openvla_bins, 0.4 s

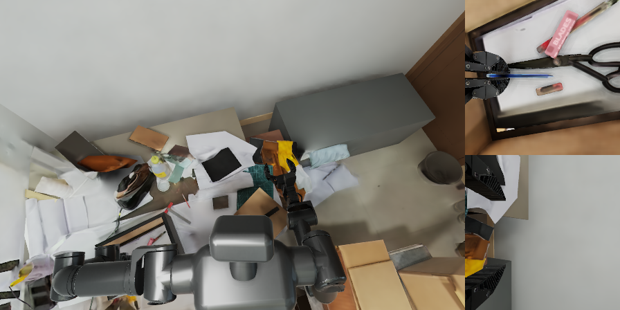R 229 28 1241, -21 -77 61, 97 -22 6, 105. L -551 573 1244, -11 43 89, 18 89 -41, 4. Camera 1394, -1 -41 -91

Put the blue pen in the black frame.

128 128 128 128 128 128 255 128 132 133 129 124 125 0
